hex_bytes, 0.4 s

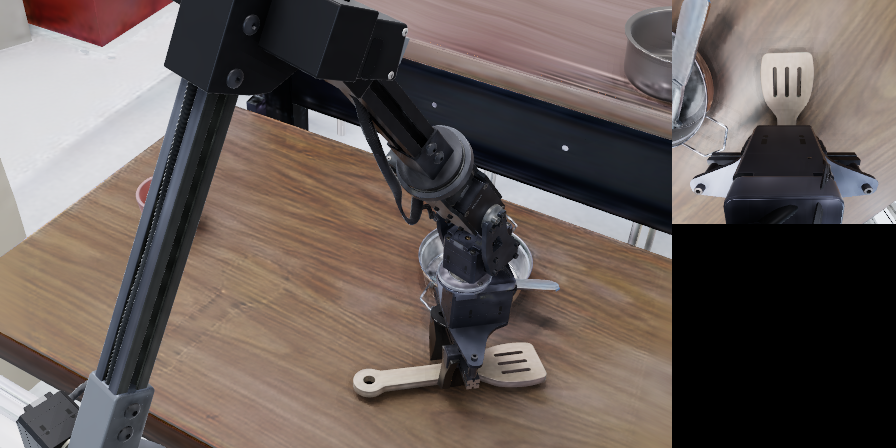R 93 571 506, 0 100 0, 16 0 -99, 25. Camera 589, 0 64 76, 100 0 0

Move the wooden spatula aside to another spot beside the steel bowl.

8007F98047F480A7EC55B
